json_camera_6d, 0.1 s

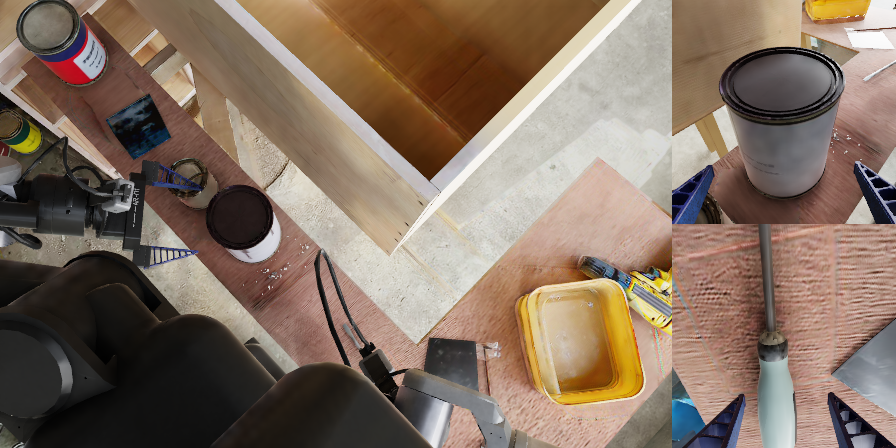R 117 309 914, 3 23 97, 84 -53 10, 60. L -227 -7 894, 94 10 34, -2 98 -21, 103. Camera 985, 0 -21 -98
{"right": {"position": [0.117, 0.309, 0.914], "rotation": [-0.541, -0.815, 0.207, 0.840, -0.533, 0.099], "gripper": 0.060}, "left": {"position": [-0.227, -0.007, 0.894], "rotation": [0.349, -0.190, -0.918, -0.024, 0.977, -0.211], "gripper": 0.103}}

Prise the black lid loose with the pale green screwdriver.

{"right": {"position": [0.114, 0.314, 0.908], "rotation": [-0.530, -0.845, -0.073, 0.837, -0.535, 0.113], "gripper": 0.062}, "left": {"position": [-0.205, -0.005, 0.902], "rotation": [0.344, -0.191, -0.919, -0.026, 0.977, -0.213], "gripper": 0.103}}
